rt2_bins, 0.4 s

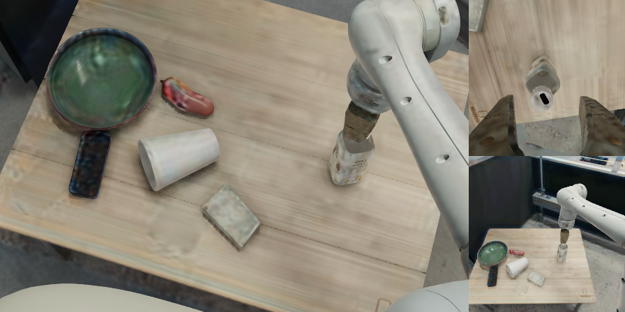R 627 -129 240, 2 2 -100, 98 -20 2, 69. Camera 128 -57 1289, 34 9 -94, 26 -96 0

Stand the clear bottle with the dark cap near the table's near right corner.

0 124 124 127 125 131 127 148
